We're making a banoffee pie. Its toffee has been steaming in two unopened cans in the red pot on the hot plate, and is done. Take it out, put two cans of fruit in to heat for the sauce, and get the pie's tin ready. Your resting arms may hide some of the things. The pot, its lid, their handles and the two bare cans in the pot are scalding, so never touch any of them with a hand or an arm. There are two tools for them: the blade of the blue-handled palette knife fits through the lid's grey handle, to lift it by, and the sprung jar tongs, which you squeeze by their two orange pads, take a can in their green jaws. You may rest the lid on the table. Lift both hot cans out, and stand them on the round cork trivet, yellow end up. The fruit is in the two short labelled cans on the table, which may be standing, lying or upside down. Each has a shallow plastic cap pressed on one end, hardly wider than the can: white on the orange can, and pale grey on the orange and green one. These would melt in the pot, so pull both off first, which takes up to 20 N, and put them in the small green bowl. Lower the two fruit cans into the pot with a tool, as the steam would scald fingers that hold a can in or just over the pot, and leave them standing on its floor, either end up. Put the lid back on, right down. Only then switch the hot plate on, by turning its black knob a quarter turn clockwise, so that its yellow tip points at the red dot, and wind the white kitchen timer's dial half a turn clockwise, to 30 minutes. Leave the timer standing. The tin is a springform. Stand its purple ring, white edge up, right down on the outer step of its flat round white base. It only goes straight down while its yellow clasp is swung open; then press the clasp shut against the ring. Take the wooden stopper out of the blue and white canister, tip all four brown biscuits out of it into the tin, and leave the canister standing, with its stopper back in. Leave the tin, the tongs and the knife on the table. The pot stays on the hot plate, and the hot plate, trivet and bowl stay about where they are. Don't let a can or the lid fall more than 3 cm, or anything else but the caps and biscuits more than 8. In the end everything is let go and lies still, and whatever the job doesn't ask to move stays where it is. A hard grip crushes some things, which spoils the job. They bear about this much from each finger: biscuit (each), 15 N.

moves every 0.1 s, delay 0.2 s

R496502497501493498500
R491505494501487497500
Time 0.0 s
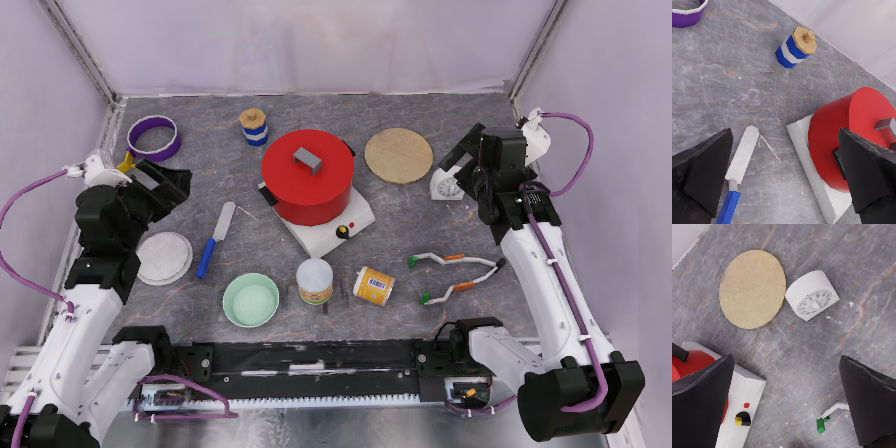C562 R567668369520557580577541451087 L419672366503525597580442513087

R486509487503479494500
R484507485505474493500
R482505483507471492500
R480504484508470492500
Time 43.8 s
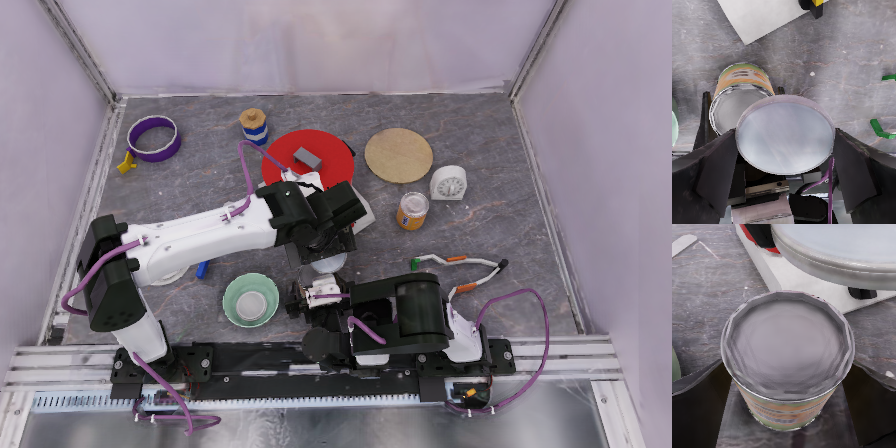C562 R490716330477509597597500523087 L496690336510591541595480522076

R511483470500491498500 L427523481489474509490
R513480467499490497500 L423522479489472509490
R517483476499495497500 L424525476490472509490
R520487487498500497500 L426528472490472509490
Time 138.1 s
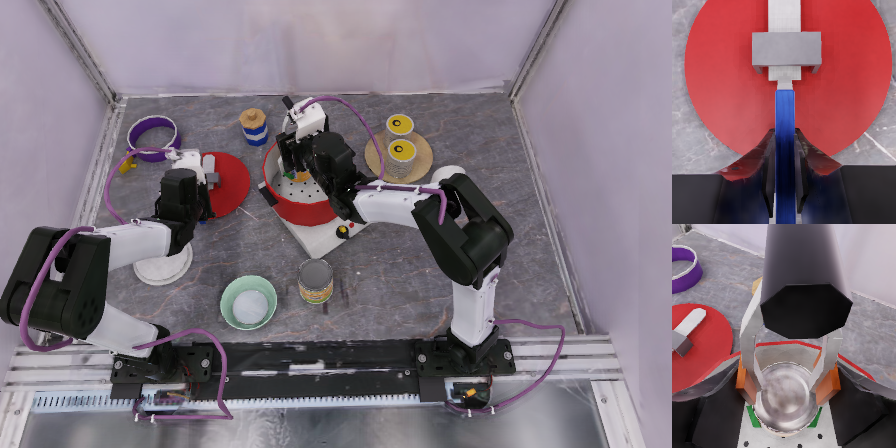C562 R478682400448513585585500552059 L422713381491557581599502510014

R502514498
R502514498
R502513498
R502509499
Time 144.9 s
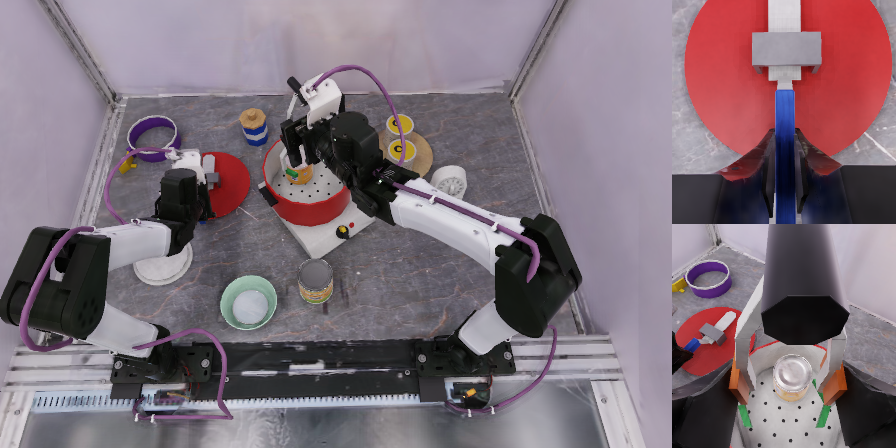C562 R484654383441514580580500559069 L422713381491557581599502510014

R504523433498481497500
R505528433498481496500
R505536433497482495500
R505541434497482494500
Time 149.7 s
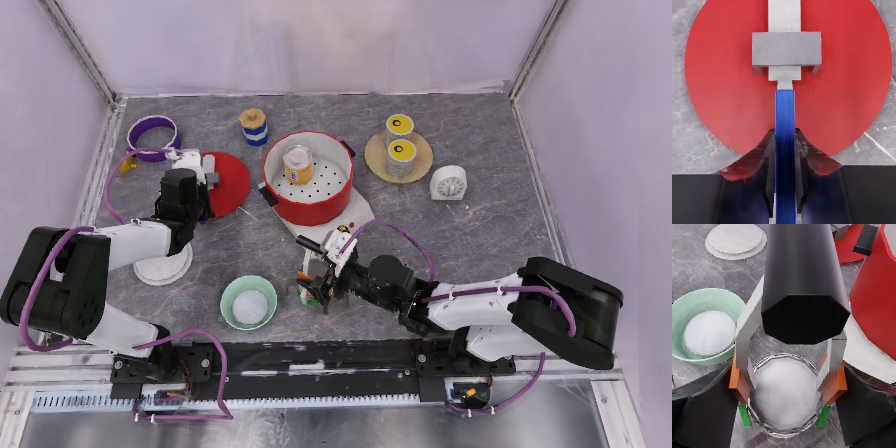C562 R487695331413517547547500588069 L422713381491557581599502510014

hold
hold
hold
hold
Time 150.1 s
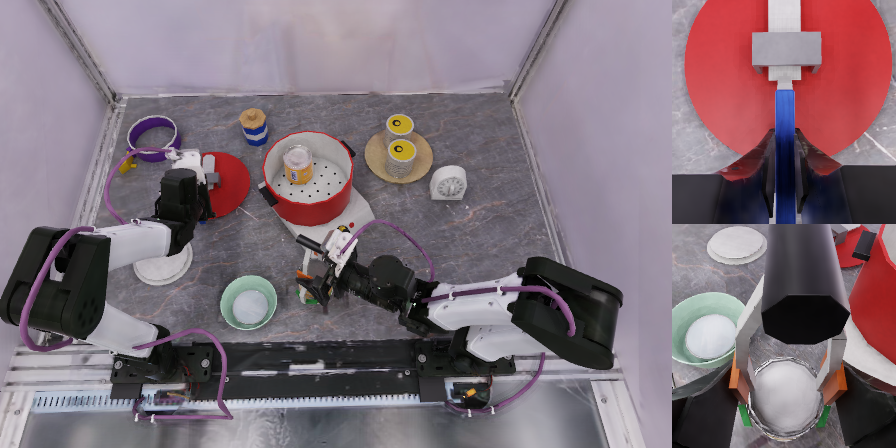C562 R487695331413516547547500588069 L422713381491557581599502510014

R500501500500500500460
R500501500500500499460
R500501500500500500460
R500501500500500499460
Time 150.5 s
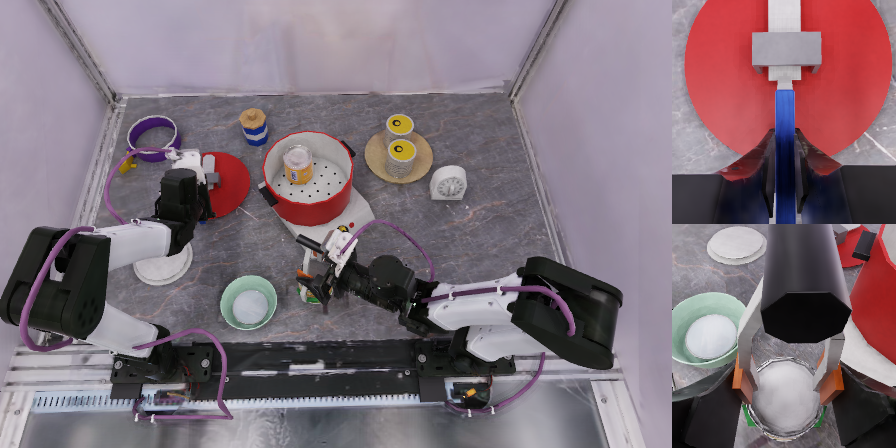C562 R487695331413516547547500588064 L422713381491557581599502510014

R501501500500500499460
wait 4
R502499499499500498490
R503497498498501496490
R503486498497500495490
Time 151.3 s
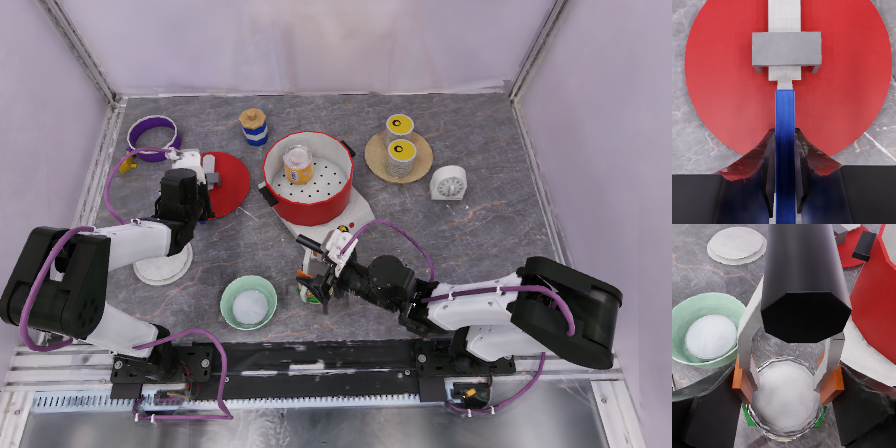C562 R487695331413516547547500588064 L422713381491557581599502510014

R501475499497501496490
R498457502498501497490
R495440504
R492421505502501505490
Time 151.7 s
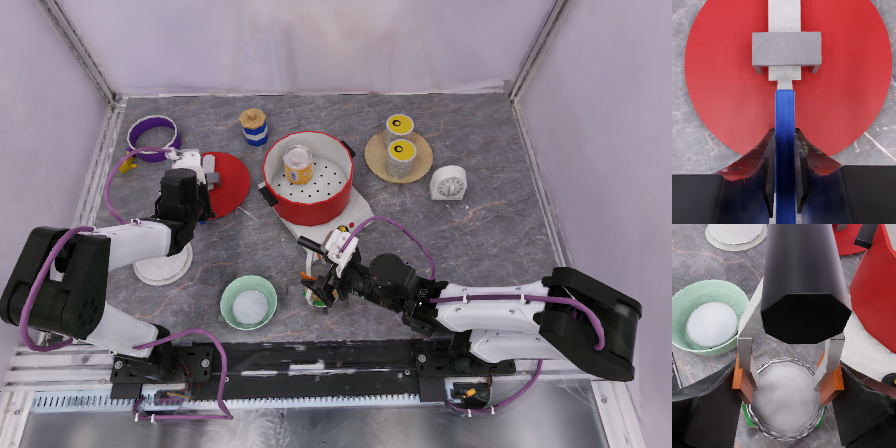C562 R490695329414524546547499588064 L422713381491557581599502510014

R491427506504501509490
R492422506504501510490
R493421506504501509490
R494410506504501509490
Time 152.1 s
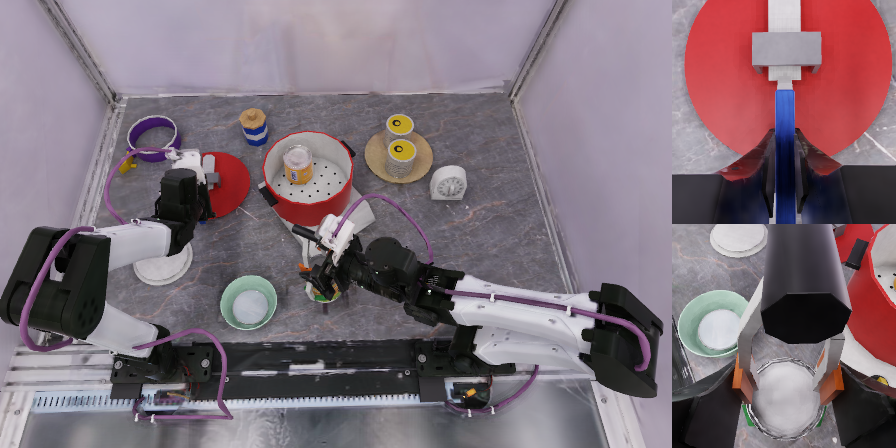C562 R489682329415528545547499588064 L422713381491557581599502510014

R493416505505501512490
R493415505506501514490
R494420504507501515490
R495436504505501512490
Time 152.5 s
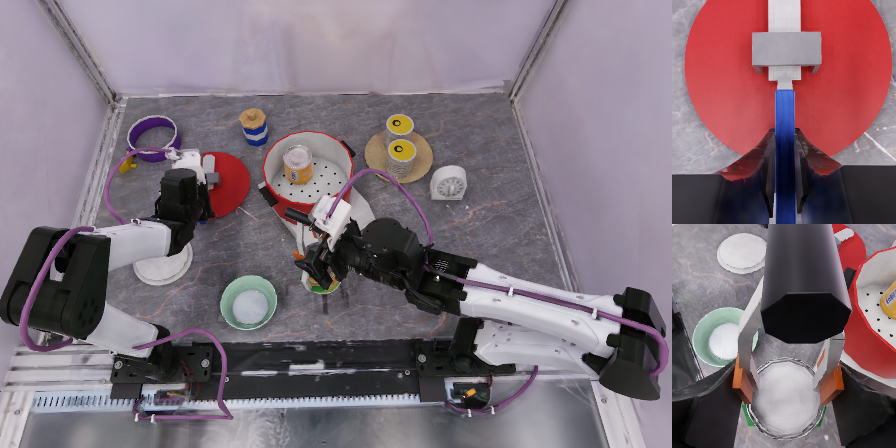C562 R488668329416529545547499588064 L422713381491557581599502510014

R495443505506501513490
R495453505505501512490
R496459505505501512490
R495458505505501512490
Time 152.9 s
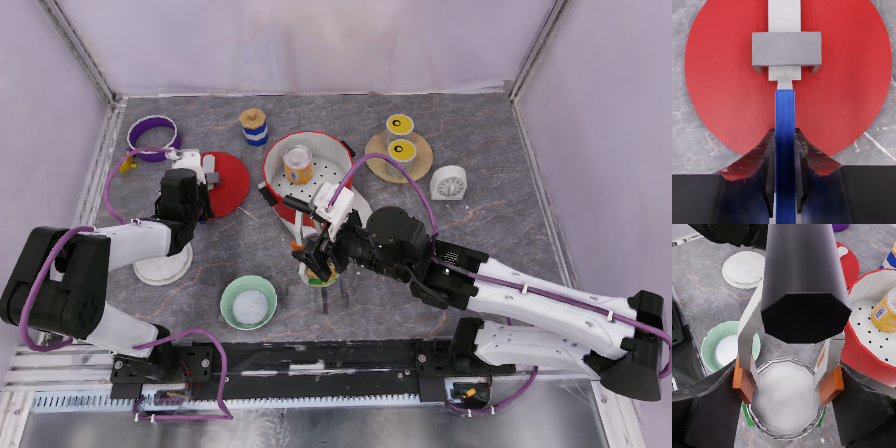C562 R488661329415528545547499588064 L422713381491557581599502510014

R494455505506501513490
R494456505506501513490
R495463504505501512490
R497476504504501509490
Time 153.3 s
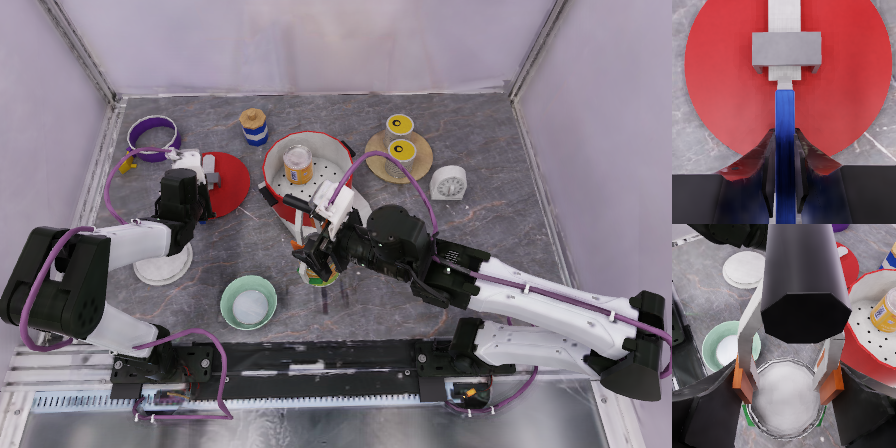C562 R487658329415527545547499588064 L422713381491557581599502510014

R499486503502500506490
R500492502502500503490
R501495501
R500497498
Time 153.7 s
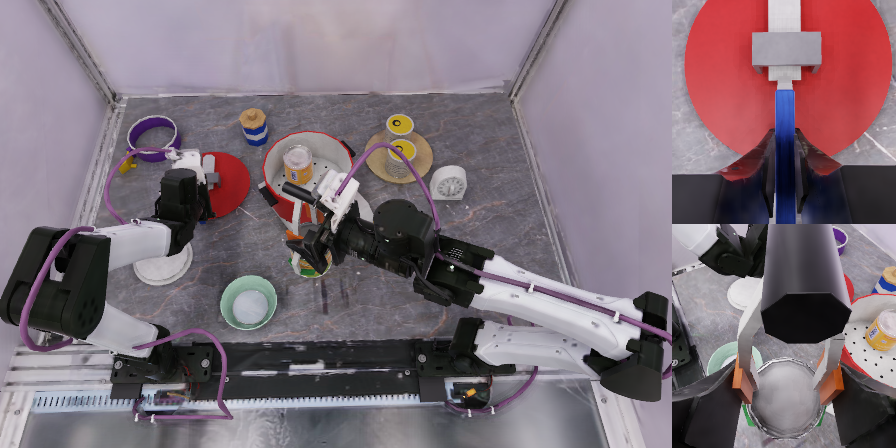C562 R486652330413519546547500588064 L422713381491557581599502510014

R500499498
R499501498
R499503498
R499503499
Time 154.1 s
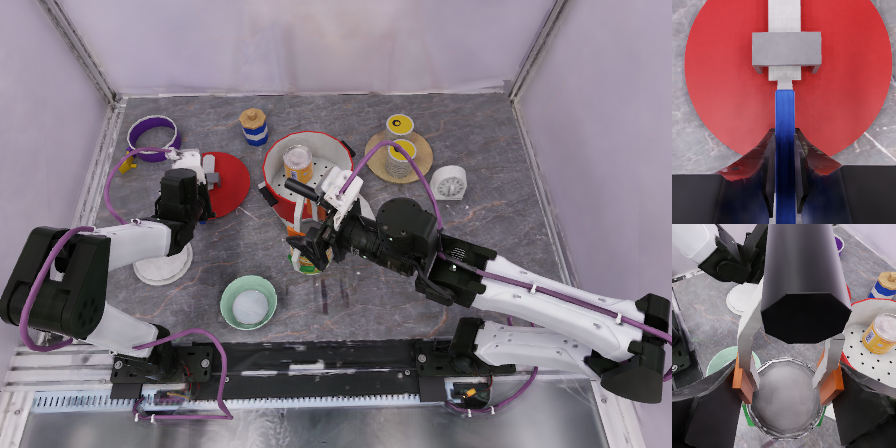C562 R486650331413516547548500588064 L422713381491557581599502510014

R499503499
R499503499
R499503499
R500503500
R500503501
R501502513500504500490
R501501524500507500490
R502501543500513500490
R503501557500517500490
R504497565501519501490
R505492567502521502490
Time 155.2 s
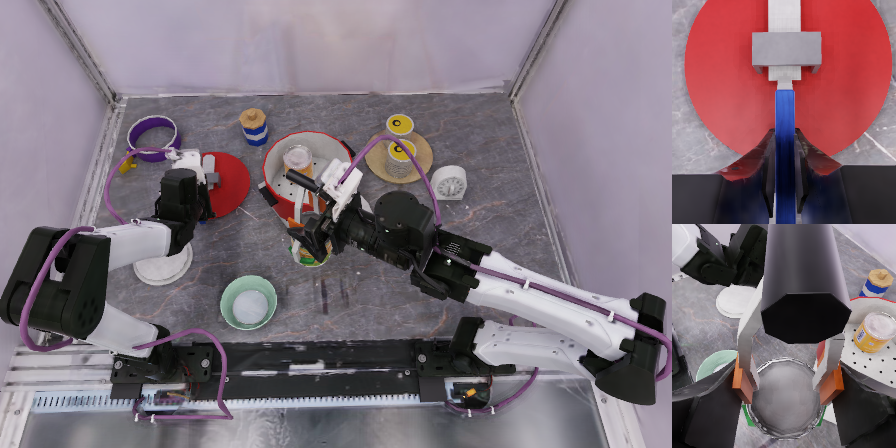C562 R487652339418519554555500584064 L422713381491557581599502510014

R506488568503521503490
R506487567503521503490
R507489568503521503490
R508491567502522502490
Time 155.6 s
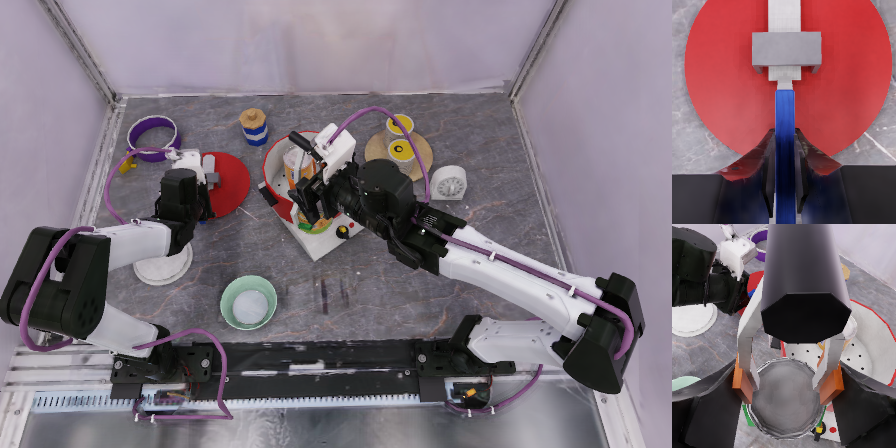C562 R487653356428519566568500574064 L422713381491557581599502510014

R507493559502519502490
R507494550501517501490
R506493532501511502490
R506492518501508502490
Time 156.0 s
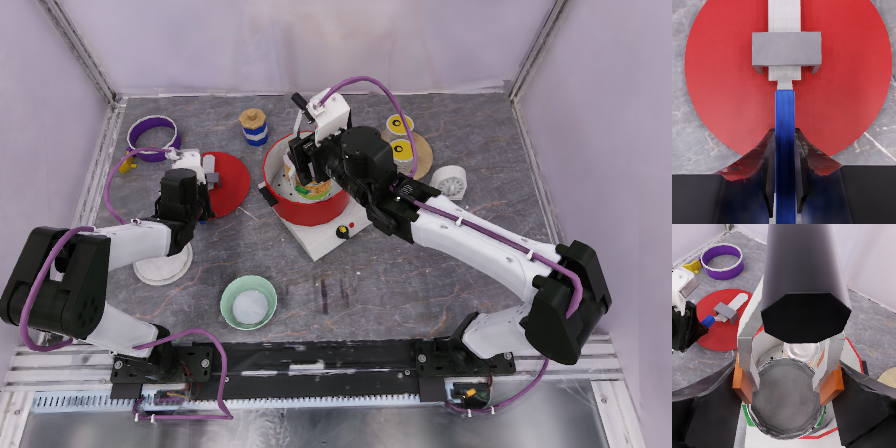C562 R487653375441519578580498560064 L422713381491557581599502510014

R505493508501505502490
R504493505501504502490
R504493505501503502490
R503493505501503502490
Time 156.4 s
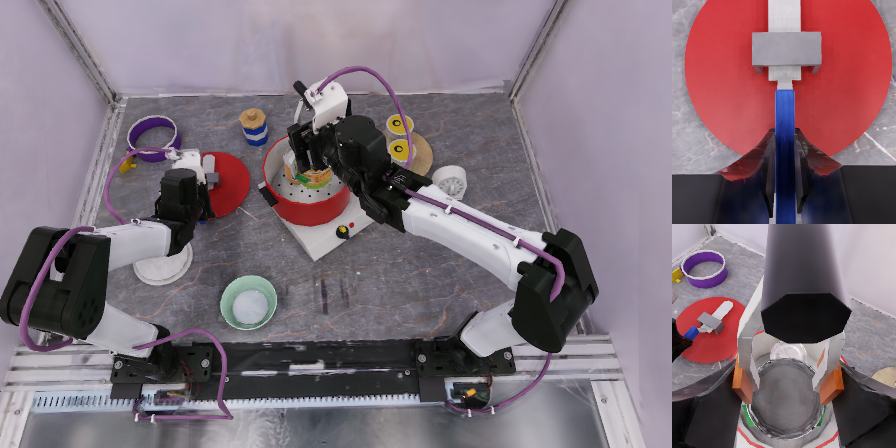C562 R487653380445518582583498556064 L422713381491557581599502510014

R503494504501503502490
R503495504501503502490
R502498503
R501501501
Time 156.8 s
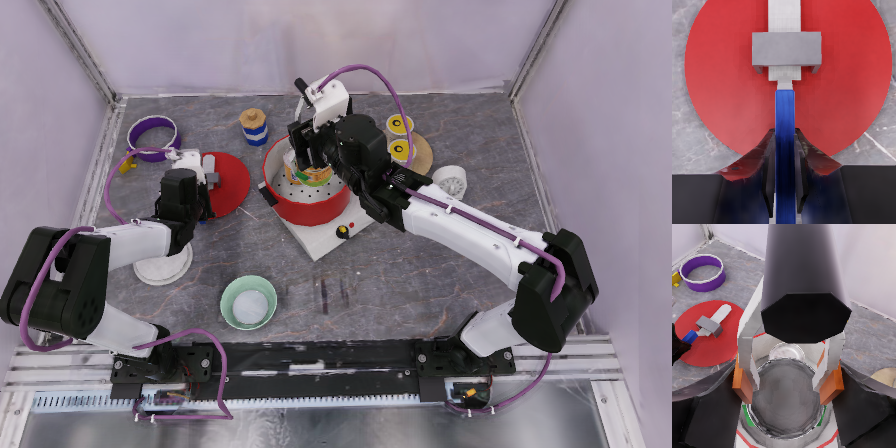C562 R488651381446517583584498555064 L422713381491557581599502510014

R500502500
R499502500
R499502500
R499502499
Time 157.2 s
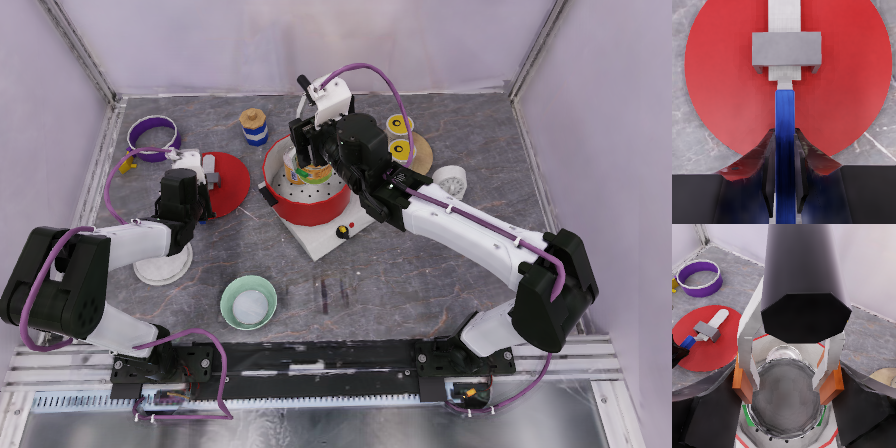C562 R488651381448516584585499553064 L422713381491557581599502510014

R499502499
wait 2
R499504500
R499507500501499500490
R499514500
R499522499501499501490
R500536499
R500548498
R500553498498499498490
